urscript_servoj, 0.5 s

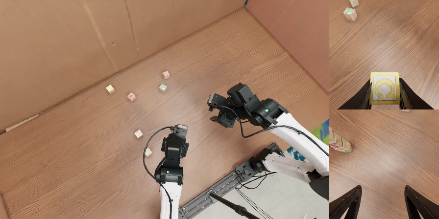R joints 9 71 60 -55 -13 -23, 279 -174 182, 41 28 -87, 56 -83 0, 56. L joints -38 81 43 -7 5 6, 294 1 122, 50 -52 -70, -72 -69 0, 29. Camera 199 127 958, 26 -16 -95, -53 -85 0
servoj([0.1496, 1.2305, 1.0406, -0.9653, -0.2346, -0.4026]) # right
rq_move(108) # right
servoj([-0.6573, 1.4189, 0.7544, -0.1152, 0.0916, 0.1051]) # left
rq_move(179) # left

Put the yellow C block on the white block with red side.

rq_move(109) # right
servoj([-0.6573, 1.4357, 0.7473, -0.1152, 0.0916, 0.1042]) # left
rq_move(207) # left
